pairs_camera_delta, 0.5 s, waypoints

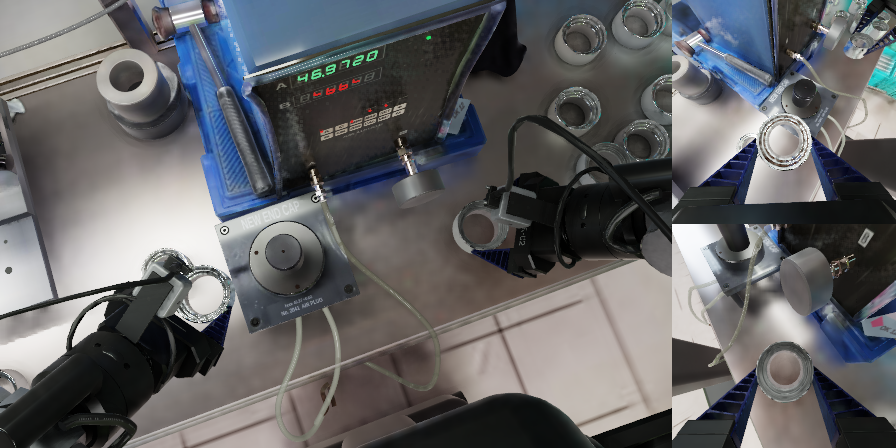R 200 5 857, -63 4 78, 19 -96 21, 69. L -161 86 755, 38 -41 83, 83 55 -11, 69. Camera 926, 0 -20 -98

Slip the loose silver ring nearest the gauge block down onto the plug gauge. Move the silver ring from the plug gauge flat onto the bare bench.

R: position x=-114 y=+30 z=-65 rotation rx=+0.6 ry=-1.1 rz=-6.8 grip=-13 | L: position x=-94 y=+71 z=+53 rotation rx=+0.3 ry=-1.1 rz=-5.7 grip=-14
